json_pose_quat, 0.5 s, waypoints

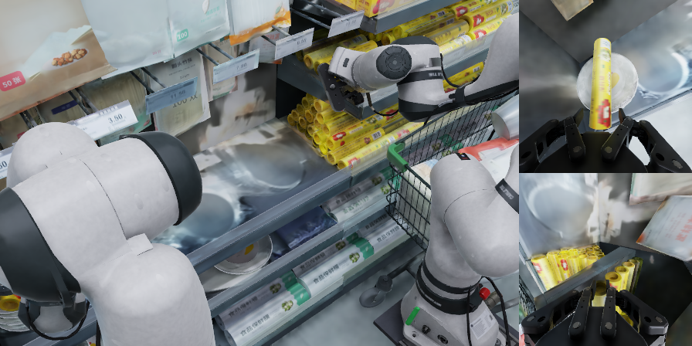R 545 -513 274, 70 -32 -63, 66 -3 75, 25. L 532 410 154, 47 4 -88, -44 -86 -27, 77. Camera -264 384 1052, 58 -45 -68, -61 -79 0
{"right": {"position": [0.545, -0.513, 0.274], "rotation": [0.387, 0.693, 0.580, 0.183], "gripper": 0.025}, "left": {"position": [0.532, 0.410, 0.154], "rotation": [0.085, -0.936, 0.255, -0.226], "gripper": 0.077}}

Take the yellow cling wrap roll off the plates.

{"right": {"position": [0.545, -0.514, 0.274]}, "left": {"position": [0.537, 0.411, 0.140], "rotation": [0.083, -0.936, 0.257, -0.226], "gripper": 0.074}}
